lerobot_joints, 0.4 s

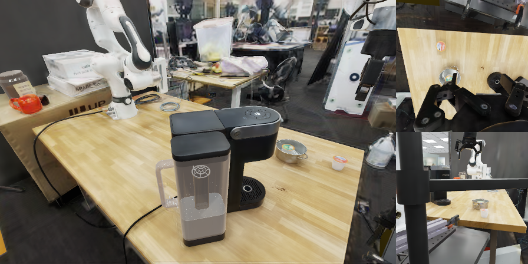R joints -1 -24 -16 -147 0 123 -30, 385 -96 324, 0 11 -99, -24 97 11, 89. Camera 259 589 527, 69 -53 -50, -62 -78 -3
{"j1.pos": -0.7, "j2.pos": -23.9, "j3.pos": -16.1, "j4.pos": -147.2, "j5.pos": 0.0, "j6.pos": 122.7, "j7.pos": -30.4, "grip.pos": 100}

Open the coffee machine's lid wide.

{"j1.pos": 4.6, "j2.pos": -22.4, "j3.pos": -19.7, "j4.pos": -146.8, "j5.pos": 13.3, "j6.pos": 125.5, "j7.pos": -55.5, "grip.pos": 100}
